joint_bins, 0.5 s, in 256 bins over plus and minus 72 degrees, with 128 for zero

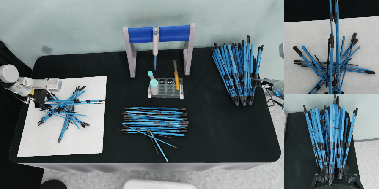R joints 40 69 -41 -98 101 46 -35, 531 -396 182, 64 -2 -77, -5 -100 -2, 40. L joints -103 59 129 -55 -28 -9 -70, 465 477 129, 2 -14 -99, -100 -2 -2, 27. Camera 152 -11 876, 42 10 -90, 3 -100 -9

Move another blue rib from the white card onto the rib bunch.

128 128 128 128 128 128 128 144 123 130 128 101 130 150 137 0
